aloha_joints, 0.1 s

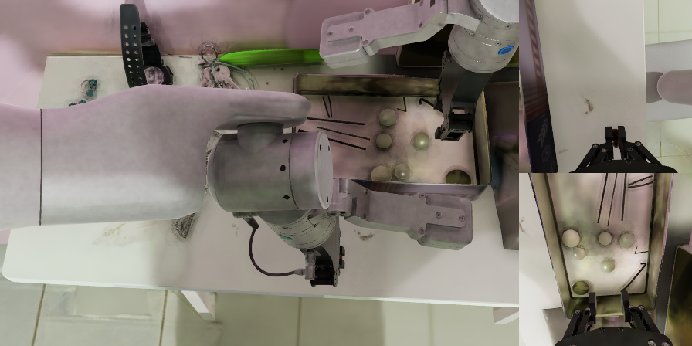R joints 123 33 -127 -86 43 42 71, 457 -179 84, 0 0 -100, 100 -5 0, 30. L joints -111 15 113 -105 -88 52 -17, 315 -60 15, -1 -26 -97, -100 5 -1, 7. Camera 138 -6 708, 37 4 -93, 2 -100 -4
[-1.934, 0.263, 1.967, -1.833, -1.542, 0.901, -0.291, 0.10, 2.150, 0.577, -2.223, -1.501, 0.748, 0.727, 1.241, 0.42]

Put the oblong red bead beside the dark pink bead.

[-1.934, 0.262, 1.970, -1.832, -1.541, 0.901, -0.292, 0.02, 2.152, 0.580, -2.222, -1.505, 0.750, 0.727, 1.239, 0.41]
